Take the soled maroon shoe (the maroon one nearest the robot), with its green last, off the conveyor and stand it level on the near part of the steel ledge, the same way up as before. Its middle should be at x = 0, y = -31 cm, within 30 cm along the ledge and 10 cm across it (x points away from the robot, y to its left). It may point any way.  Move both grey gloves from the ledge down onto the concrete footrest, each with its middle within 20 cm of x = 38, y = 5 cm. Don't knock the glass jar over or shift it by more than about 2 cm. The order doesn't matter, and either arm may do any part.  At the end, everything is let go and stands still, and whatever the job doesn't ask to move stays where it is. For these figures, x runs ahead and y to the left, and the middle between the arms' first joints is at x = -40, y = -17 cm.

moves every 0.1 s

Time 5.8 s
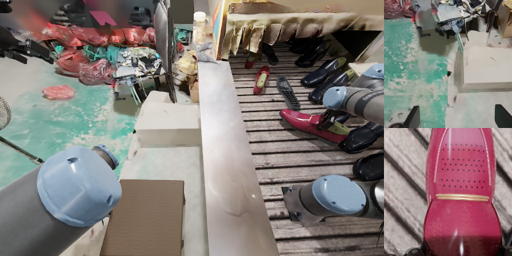C556 R664658367500600500561500579067 L370580378498588548600502500087

R480398501500504500490
R467398501500507500490
R444413502500512500490
R425429502500515500490
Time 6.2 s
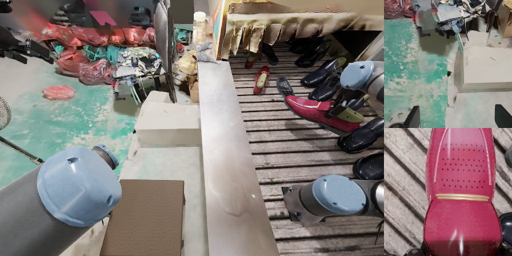C556 R657634367500600500566500576067 L370580378498588548600502500087

R408451503500519500490
R398469504500521500490
R392483504500522500490
R388491504500522500490
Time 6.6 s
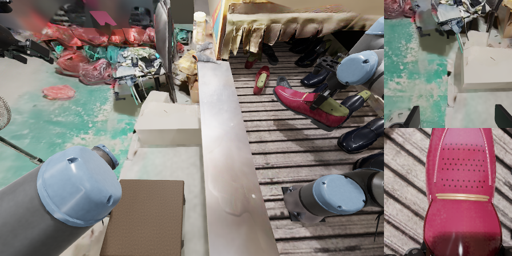C556 R634625369500600500577500564067 L370580378498588548600502500087

R387495504500523500490
R386498504500523500490
R385499504500523500490
R385500505500523500490
